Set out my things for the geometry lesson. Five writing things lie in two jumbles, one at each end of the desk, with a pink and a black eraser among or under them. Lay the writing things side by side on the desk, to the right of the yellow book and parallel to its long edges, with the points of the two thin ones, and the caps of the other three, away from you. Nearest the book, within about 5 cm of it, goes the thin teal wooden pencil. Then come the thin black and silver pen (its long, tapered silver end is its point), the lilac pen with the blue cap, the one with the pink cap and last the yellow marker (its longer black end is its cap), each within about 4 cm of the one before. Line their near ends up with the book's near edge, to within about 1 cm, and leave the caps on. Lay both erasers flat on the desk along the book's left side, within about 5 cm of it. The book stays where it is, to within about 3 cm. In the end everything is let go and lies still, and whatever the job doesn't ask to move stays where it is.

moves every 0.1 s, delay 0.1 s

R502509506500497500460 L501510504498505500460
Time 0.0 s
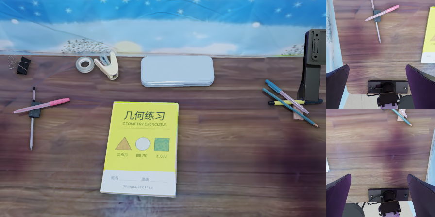C565 R564608311505590544600497494087 L410605316502588548600500497087

R504518513499493500460 L503519507497511501460
R506525518499490500460 L504528512496517501460
R507528519498487500471 L506532514496521501476
R506530520498484500479 L508534515496524501484
R506532521497483500494 L509534516496525501500
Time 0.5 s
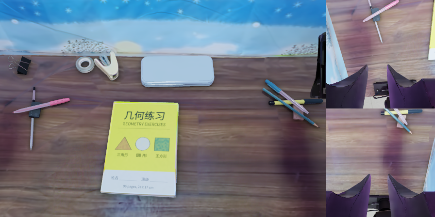C565 R567616318503590544600497501023 L410615318506590542599501484027

R505533522497483500500 L509533516496525501500
R505533522497483500500 L509533516496525501500
R505532522498482500500 L509534516496525502500
R505532522498482500500 L509534516497526502500
R505532522498482500500 L508534515497526502500
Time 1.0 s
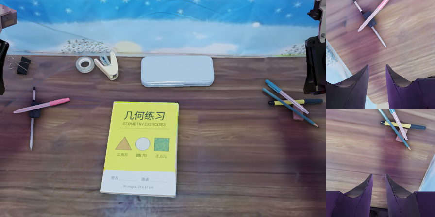C565 R570628326496591541599497516019 L412628323514594533591501459025

R505533522498483500500 L508534515497526502500
R505533522498483500500 L508534516497525502500
R505533522498483500500 L509534516498525503500
R506533522499483500500 L508535516498525503500
R506534522499483500500 L508535515498525503500
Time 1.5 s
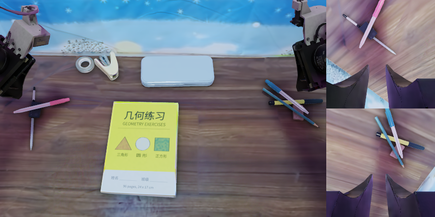C565 R572641335490593537594497534019 L414643329518596522575501434025

R506534522499483500500 L507535515498525504500
R505534522499483501500 L506536515498525504500
R505533522499484501500 L505536514498524505500
R505529522500485501500 L504534513498521505500
R503517520502488501500 L503524509499516504500
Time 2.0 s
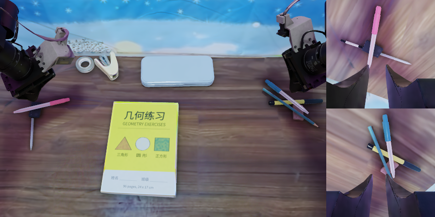C565 R576659343484594529586499551019 L416659335518598512550501414025

R502511520504490501500 L502520507500512503500
R502507520506492501500 L501518506501509502500
R502507519505493501500 L501519505500508501500
R502508515503494502500 L502518503499506501500
R501505513503496502500 L502513502499505501500
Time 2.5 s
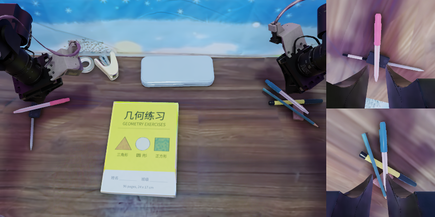C565 R577666346482595527580499559019 L417667337516598509539502408025

R500503513504497502500 L502510502500503501500
R500502512504498502500 L502510502
R500505509503498502500 L502511501
R500508506502498502500 L502512500
R500510504 L502512501
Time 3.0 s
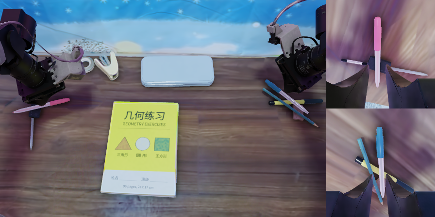C565 R577668348482594528579497561019 L417670337516598509537503407025

R499511501 L502510501
R499509500 L502507501
R500507500 L502504501
R500506501 L502503502
R500505501 L502503502
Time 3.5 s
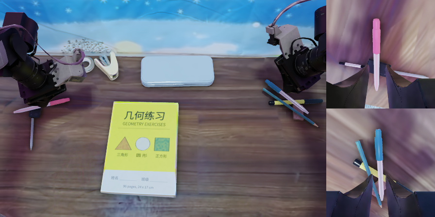C565 R577670349481594529579497561019 L417672337516598509537502407025

R500506501 L502503501
R499505500 L501502501
R499503500
hold
hold
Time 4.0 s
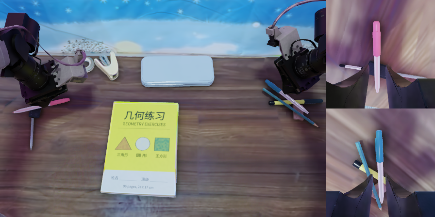C565 R577671349480594529579498562019 L417673338516598508536502407025

hold
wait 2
R501505501500499499500
R502509502500498499500
R502513501499497499500
R501514500498497500500
